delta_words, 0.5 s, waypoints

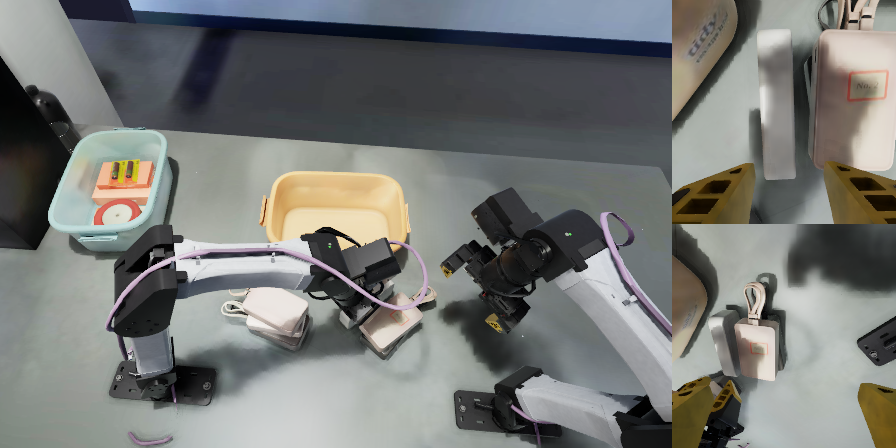R 256 654 306, -16 98 13, 64 21 -74, 94. L 66 757 339, 27 94 20, 65 -2 -76, 44. Camera 863, 2 82 57, 100 -3 0

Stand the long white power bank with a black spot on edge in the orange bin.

R right 0 tipaway 0 open 1 L left 5 down 9 away 2 tipaway 1 ccw 1 tipleft 2 close 1
